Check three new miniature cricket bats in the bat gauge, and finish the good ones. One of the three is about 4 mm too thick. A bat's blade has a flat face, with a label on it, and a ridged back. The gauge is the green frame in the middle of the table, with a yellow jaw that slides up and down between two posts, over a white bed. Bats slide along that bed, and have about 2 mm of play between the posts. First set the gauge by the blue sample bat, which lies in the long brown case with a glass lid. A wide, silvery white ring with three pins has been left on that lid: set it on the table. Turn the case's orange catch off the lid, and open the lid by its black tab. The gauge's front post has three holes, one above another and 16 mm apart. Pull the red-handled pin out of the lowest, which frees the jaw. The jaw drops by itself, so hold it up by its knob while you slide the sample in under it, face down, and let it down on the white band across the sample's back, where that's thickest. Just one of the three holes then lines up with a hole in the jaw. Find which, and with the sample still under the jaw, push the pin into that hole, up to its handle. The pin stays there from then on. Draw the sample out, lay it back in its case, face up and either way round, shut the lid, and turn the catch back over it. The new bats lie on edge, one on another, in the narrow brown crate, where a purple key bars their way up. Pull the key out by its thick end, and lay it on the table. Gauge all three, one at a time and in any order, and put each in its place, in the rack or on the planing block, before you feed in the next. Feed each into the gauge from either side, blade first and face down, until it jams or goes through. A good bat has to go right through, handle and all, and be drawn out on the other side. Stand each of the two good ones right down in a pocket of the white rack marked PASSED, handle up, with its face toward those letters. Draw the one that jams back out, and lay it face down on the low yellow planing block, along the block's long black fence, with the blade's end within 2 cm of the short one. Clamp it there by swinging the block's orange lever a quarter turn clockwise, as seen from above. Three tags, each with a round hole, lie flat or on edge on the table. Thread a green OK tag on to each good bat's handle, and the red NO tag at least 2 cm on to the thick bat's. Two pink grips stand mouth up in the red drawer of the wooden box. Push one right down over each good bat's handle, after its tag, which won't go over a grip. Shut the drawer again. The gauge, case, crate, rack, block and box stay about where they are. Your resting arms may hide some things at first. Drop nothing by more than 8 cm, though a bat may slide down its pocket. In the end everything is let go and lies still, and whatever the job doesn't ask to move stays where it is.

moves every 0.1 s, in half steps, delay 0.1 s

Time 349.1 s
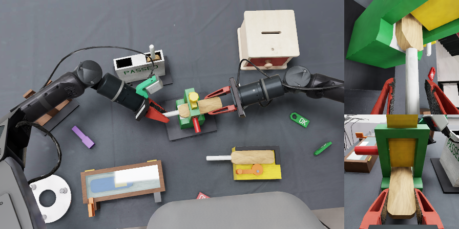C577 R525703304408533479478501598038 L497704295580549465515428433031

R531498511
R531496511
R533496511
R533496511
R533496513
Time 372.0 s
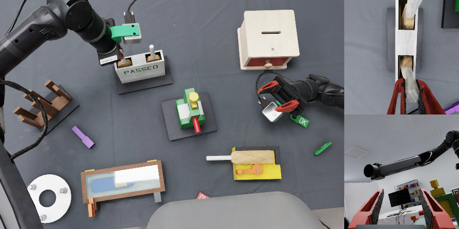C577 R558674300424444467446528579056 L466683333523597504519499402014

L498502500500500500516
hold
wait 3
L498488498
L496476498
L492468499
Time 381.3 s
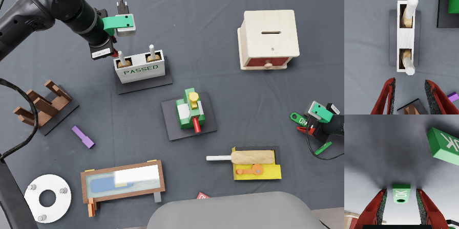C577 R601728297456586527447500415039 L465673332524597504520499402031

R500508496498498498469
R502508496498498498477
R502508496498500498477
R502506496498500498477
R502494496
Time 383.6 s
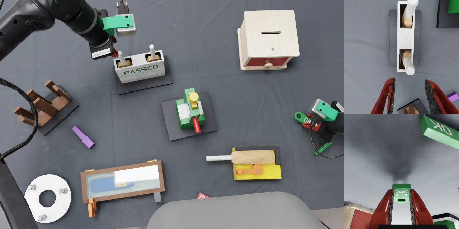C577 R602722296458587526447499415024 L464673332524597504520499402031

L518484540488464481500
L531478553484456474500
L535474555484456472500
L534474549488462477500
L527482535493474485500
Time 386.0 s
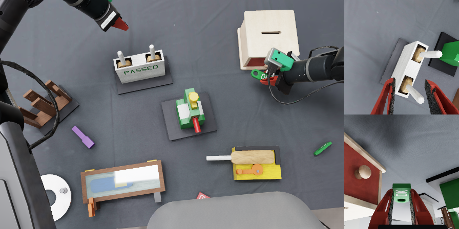C577 R563703327447583518458493410024 L470666346545589504554476419031

R321376542502474502490
R339384523502476500490
R365400508502480498490
R398424499502484498490
R436454494500490500490
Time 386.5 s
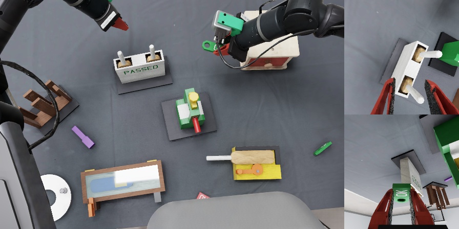C577 R527677335444582509475494403024 L470666346545589504554476419031

R470482495
R494500499
R500502500
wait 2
R484504503500498498490
R443508509503494494490
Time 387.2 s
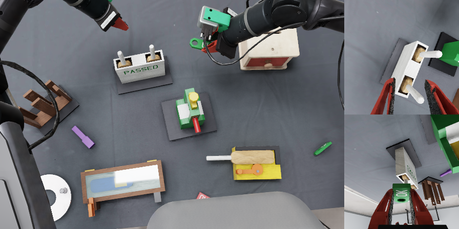C577 R521673335444582508477494403024 L470666346545589504554476419031

R393510506505490492490
R356512495505484490490
R357512483505484492490
R393510480505488494490
R447506485500494498490
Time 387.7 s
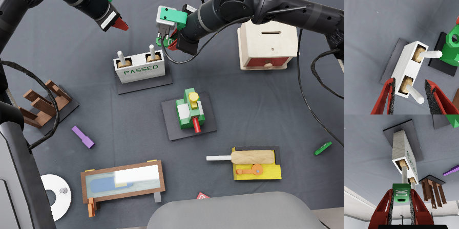C577 R497674336448585507485499401024 L470666346545589504554476419031

R486504497
R504502502
hold
hold
hold
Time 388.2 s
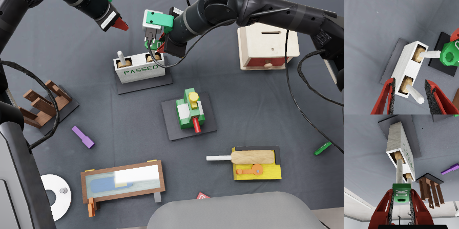C577 R493674335448585507486500401024 L470666346545589504554476419031

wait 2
R500506502
R500510502
R500510502
R500510504
R499508506
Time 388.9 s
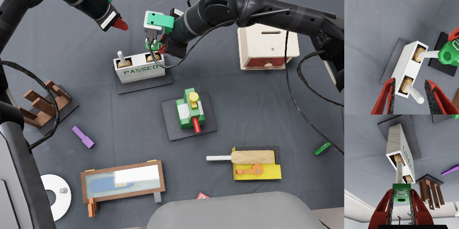C577 R494676335449586506486499401024 L470666346545589504554476419031

R500508504
R498506502
R498502502
hold
R498502502
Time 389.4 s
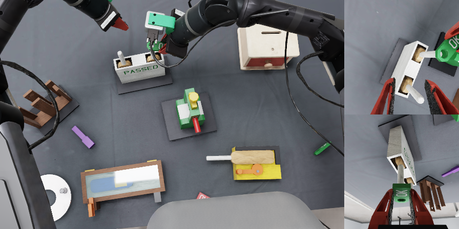C577 R494677336449586506486498401024 L470666346545589504554476419031

R498506502
R498508502
R496506502
R496504502
R496504502
R498504502
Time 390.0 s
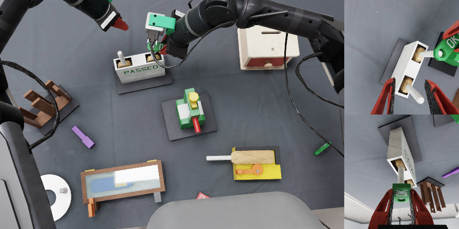C577 R494678336449586506486498401024 L470666346545589504554476419031

R498504502
R496506502
R496504502
R496504502
R498502502
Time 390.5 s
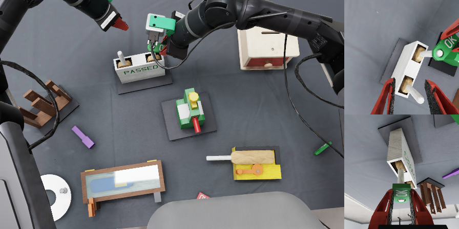C577 R494680336449586506486498401024 L470666346545589504554476419031

R496504502
R496504502
R496506502
R496504502
R496500502
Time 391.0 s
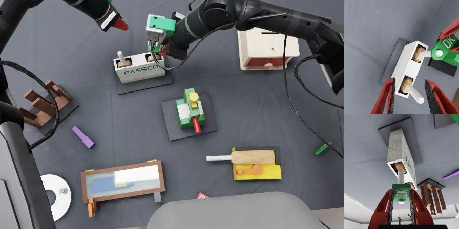C577 R494681336449586506486498401024 L470666346545589504554476419031

hold
R498498502
R498498502
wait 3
R498512500
R498524500
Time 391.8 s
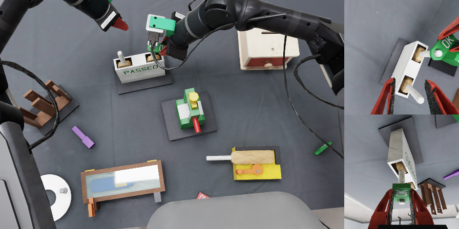C577 R494681336449586507486499401024 L470666346545589504554476419031

R500534498
R500536498
R500528498
R498528498
R498530498
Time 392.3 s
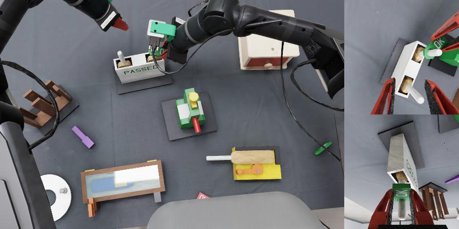C577 R494687337449586507486499401024 L470666346545589504554476419031

R498532498
R498526496
R498520498
R498514498
R498512498
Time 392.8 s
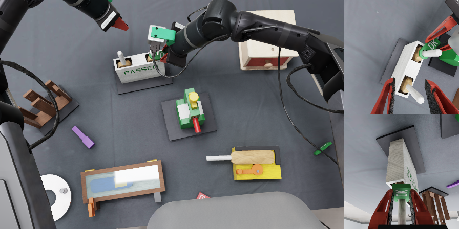C577 R494693337449586507486499401024 L470666346545589504554476419031

R498510498
R498506500
hold
hold
hold
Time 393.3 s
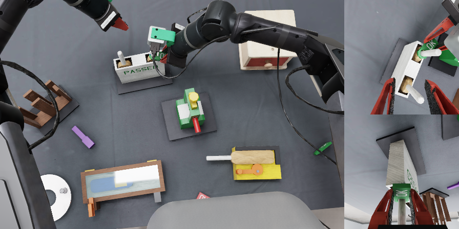C577 R494694337449586507486499401024 L470666346545589504554476419031

R498502498498500500518
R500502498498500500518
R500502498500500500515
hold
hold
hold
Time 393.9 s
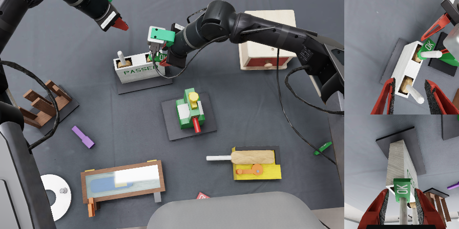C577 R494695337449586506486499401041 L470666346545589504554476419031

hold
R506488501
R512478499
R518472500
R522468504
R520470506
R512470503
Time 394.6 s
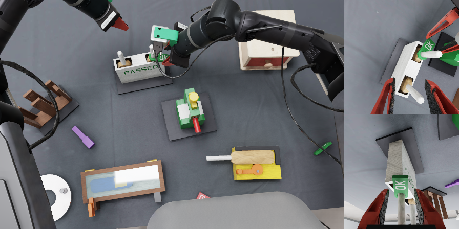C577 R496691336448585506486499401041 L470666346545589504554476419031

R506468501
R502476502
R502486502
R504496500
R502496500
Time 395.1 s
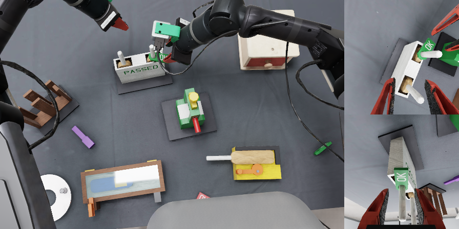C577 R497687336448585506486499401041 L470666346545589504554476419031

R502496500
R504496500
R502496502
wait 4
R506502501498504500500
R520508502494510499500
